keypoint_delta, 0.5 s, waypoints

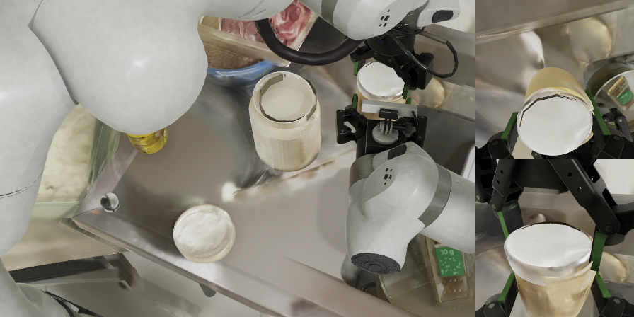R 163 854 603, 16 21 96, 99 0 -17, 87. L 162 816 611, 0 100 1, 80 1 -60, 88. Camera 891, -9 86 50, 99 11 0

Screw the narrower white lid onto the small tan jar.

R499500501528500495473499504 L500506500438500473563501523
